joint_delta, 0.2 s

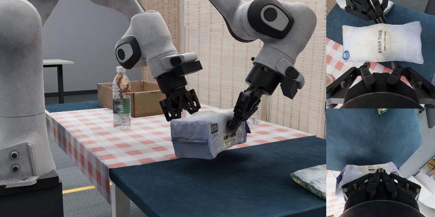R joints -7 32 -13 -102 2 100 -9, 474 -423 109, -54 11 -83, -73 -56 39, 1. L joints -40 34 -10 -115 22 173 -49, 420 -304 86, 24 -34 -91, -90 -43 -7, 69. Camera -100 -1127 319, 46 87 -19, 88 -47 0

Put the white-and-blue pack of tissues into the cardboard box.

R510485500480495489513499 L520486477493488502516500
